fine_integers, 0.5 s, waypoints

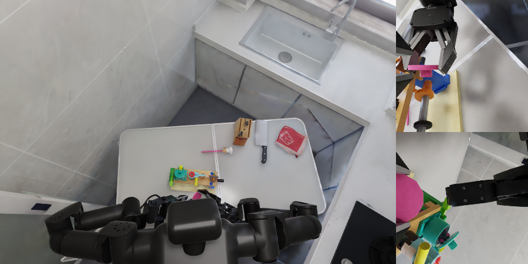R 180 -20 142, 51 84 -17, 79 -38 49, 58. L 164 31 198, 23 -72 -66, 61 64 -47, 23. Camera 76 -20 1373, 35 -2 -93, -8 -100 0
18032,-1987,14201,-15594,-15263,-17817,5786,16410,3145,19826,7068,23979,-9349,2287

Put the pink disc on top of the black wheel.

17772,-1877,14206,-15522,-15223,-17804,4608,17605,233,16746,6825,24180,-9360,2354
